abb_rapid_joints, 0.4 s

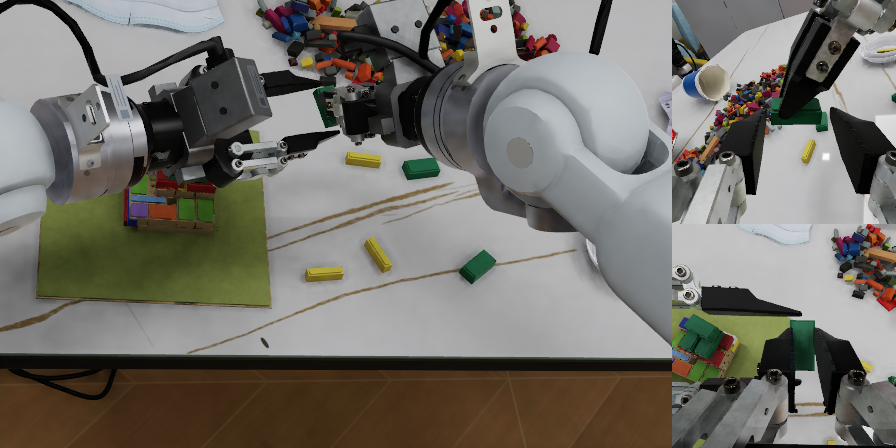R joints 59 21 -90 102 110 -38 16, 621 -289 134, 68 22 -70, 30 -95 -1, 15. L joints -24 -78 72 -73 -66 -8 7, 615 -278 125, 34 -92 -18, -90 -27 -34, 44. Camera -15 -13 854, 55 -28 -78, -16 -96 23
T_ROB_R: MoveAbsJ [58.5,21.4,-89.9,102.4,110.4,-38.3,15.7], vmax, fine, tool0;
T_ROB_R: g_MoveTo 14.7;
T_ROB_L: MoveAbsJ [-24.0,-78.3,71.8,-72.6,-65.8,-7.7,6.6], vmax, fine, tool0;
T_ROB_L: g_MoveTo 43.6;

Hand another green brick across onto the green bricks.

T_ROB_R: MoveAbsJ [58.9,21.3,-90.5,102.5,110.4,-38.1,15.4], vmax, fine, tool0;
T_ROB_R: g_MoveTo 0.0;
T_ROB_L: MoveAbsJ [-22.6,-78.5,69.9,-72.2,-64.2,-6.7,6.5], vmax, fine, tool0;
T_ROB_L: g_MoveTo 21.4;
